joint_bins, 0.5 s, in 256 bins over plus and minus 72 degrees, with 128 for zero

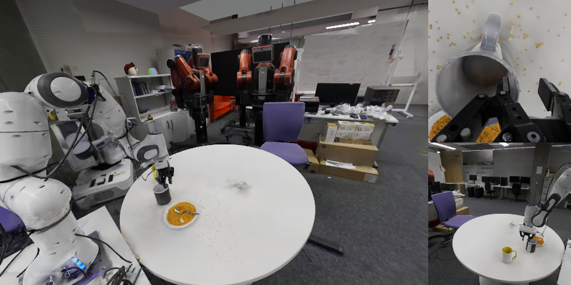R joints 24 17 -11 -142 8 158 80, 468 92 85, 0 0 -100, 96 26 0, 40. Camera 129 -691 696, 64 65 -41, 69 -72 -8

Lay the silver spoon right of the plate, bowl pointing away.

129 122 126 127 125 123 130 116
